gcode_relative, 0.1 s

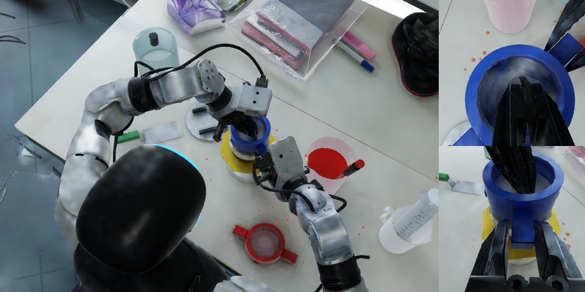R 292 -37 143, 50 76 -42, 84 -55 0, 18. L 322 1 149, 13 -60 -79, -98 -21 0, 0. Camera -79 -151 927, 39 22 -89, 50 -87 0

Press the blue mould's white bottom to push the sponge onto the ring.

T1 G91 G1 X0.1 Y0.3 Z2.3 A0.0 B0.0 C0.0 S0.0
